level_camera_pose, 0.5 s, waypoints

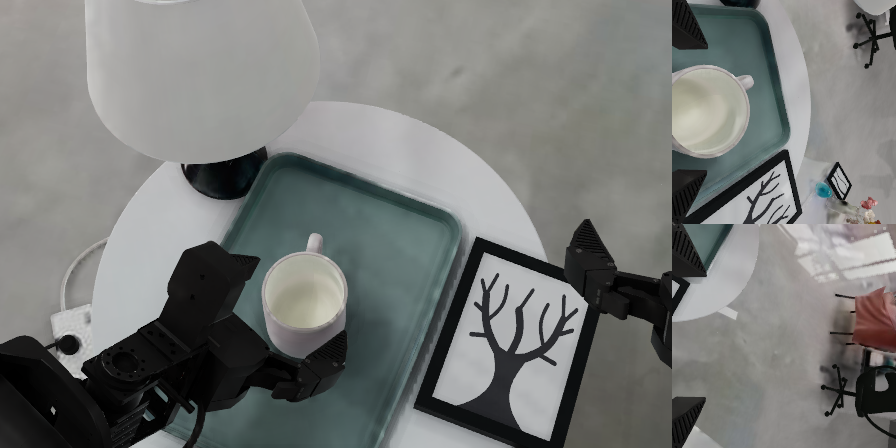R 260 634 300, -3 59 81, 100 -2 5, 108. L -31 774 282, 51 65 57, 75 0 -66, 108. Camera 849, 0 91 42, 100 0 0
R565658325497559581600498505108 L492694321551565557575500434108

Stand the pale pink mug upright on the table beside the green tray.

L494695322551564557575500434048
